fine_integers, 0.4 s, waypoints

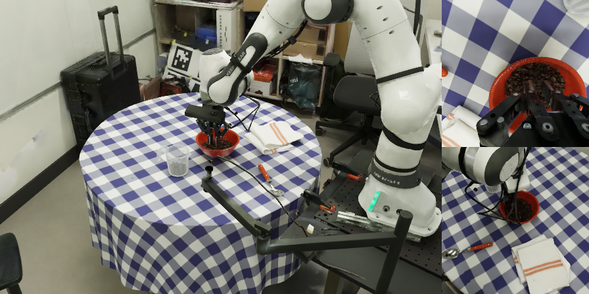R 603 57 61, 0 -1 -100, 97 25 0, 16. Camera -197 1018 855, 52 -65 -55, -78 -62 0
60298,5689,6124,19196,24799,-84,1565

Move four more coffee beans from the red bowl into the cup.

62024,14118,12508,19235,24874,28,0
